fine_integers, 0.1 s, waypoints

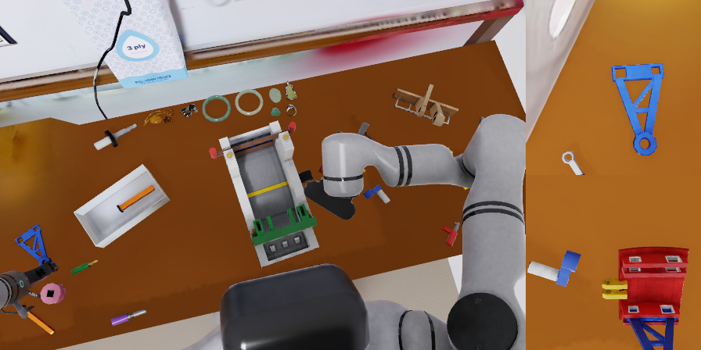R 360 -255 128, 36 -36 -86, 70 72 -1, 33. L 238 464 71, 19 8 -98, 38 -92 -1, 36. Camera 118 7 975, 25 -6 -97, -22 -97 0
35960,-25474,12842,9932,24434,-2788,3250,23752,46357,7148,-30205,-5968,-3204,3641

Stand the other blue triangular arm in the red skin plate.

35966,-25384,12749,9992,24390,-2630,3205,23620,47055,6564,-29983,-6807,-3309,3684
